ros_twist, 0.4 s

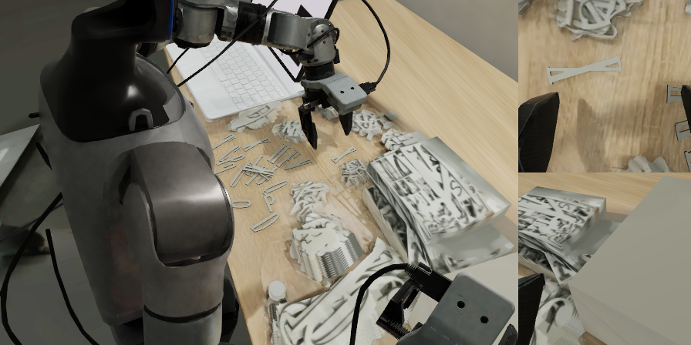R 231 -282 171, 88 37 -31, 37 -93 -6, 82. L 343 97 44, 1 -42 -91, -100 -1 -1, 63. Camera -63 -392 622, 33 60 -73, 88 -48 0

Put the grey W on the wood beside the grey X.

right_twist: {linear: {x: 0.000, y: 0.000, z: 0.000}, angular: {x: 0.00, y: 0.00, z: 0.00}}
right_gripper: {position: 0.082}
left_twist: {linear: {x: -0.118, y: 0.023, z: 0.015}, angular: {x: 0.00, y: 0.00, z: -0.73}}
left_gripper: {position: 0.063}
